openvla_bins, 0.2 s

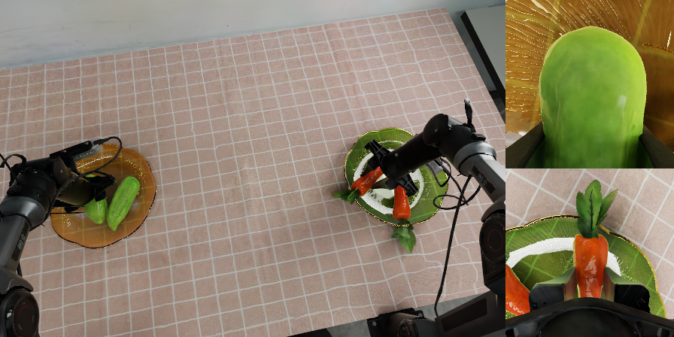R 282 24 772, -29 39 87, -63 -77 13, 29. L -369 67 753, -7 26 96, 92 -37 16, 37. Camera 767, 2 -34 -94

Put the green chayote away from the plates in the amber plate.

128 128 128 128 128 128 0 129 127 128 128 128 129 0
